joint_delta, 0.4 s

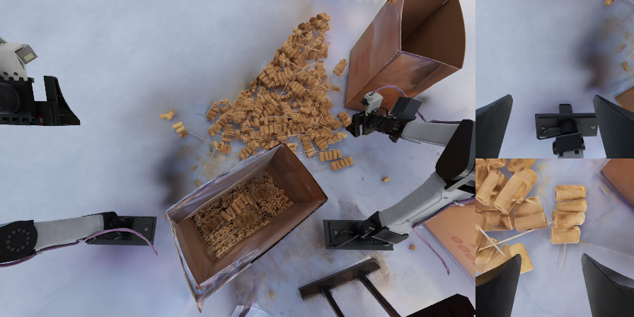R joints -18 120 62 4 -28 -38, 441 -492 72, 63 29 -72, 47 -88 5, 65. L joints 11 85 109 -87 6 11, 272 457 412, 46 -2 -89, -3 -100 1, 87. Camera 53 6 830, 28 1 -96, 2 -100 -1

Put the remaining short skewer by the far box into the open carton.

R540570696262615453501 L500500500500500500501
